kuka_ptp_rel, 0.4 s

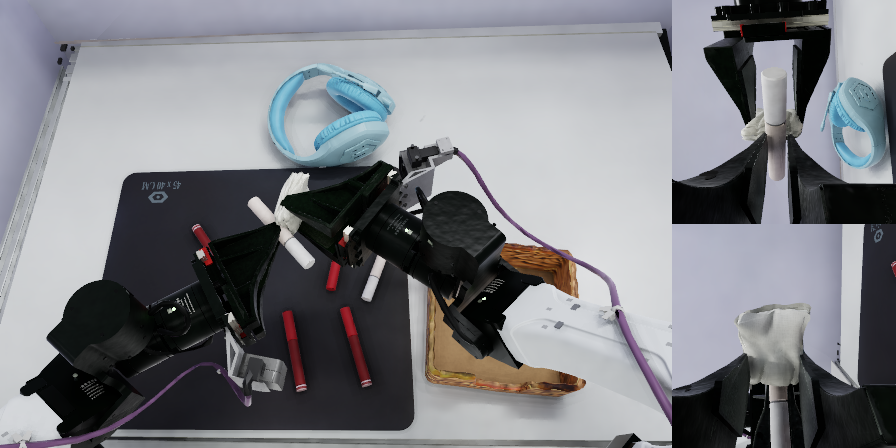R joints 43 89 39 46 -10 90, 285 53 221, 59 80 -7, -5 -5 -100, 37. L joints -37 52 15 36 23 90, 249 77 219, 50 -87 -2, -2 1 -100, 14. Camera 10 -17 737, 44 5 -89, 2 -100 -4

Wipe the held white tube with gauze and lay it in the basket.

R: PTP_REL {A1 0.21, A2 -11.97, A3 -9.01, A4 -2.96, A5 0.20, A6 0.01}
R: GRIP(0.0)
L: PTP_REL {A1 0.10, A2 0.18, A3 0.01, A4 0.24, A5 0.24, A6 -0.01}
L: GRIP(0.0)
